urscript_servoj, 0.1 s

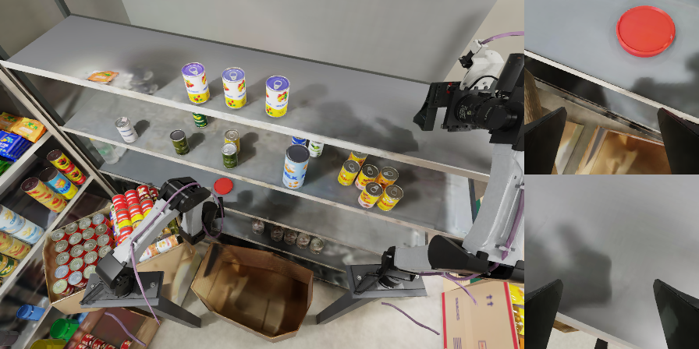R joints -16 75 117 -76 -15 -9, 272 -436 737, 84 3 -54, 3 -100 0, 87. L joints -39 168 58 78 -38 -20, 382 207 99, 91 4 -42, 4 -100 -1, 87. Camera -187 -7 1199, 55 -2 -83, -3 -100 0
servoj([-0.2714, 1.3073, 2.0499, -1.3317, -0.2566, -0.1645]) # right
rq_move(0) # right
servoj([-0.6876, 2.9243, 1.0072, 1.3563, -0.6550, -0.3492]) # left
rq_move(0) # left

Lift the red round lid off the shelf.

servoj([-0.6891, 3.1226, 1.3401, 1.3523, -0.6714, -0.2638]) # left
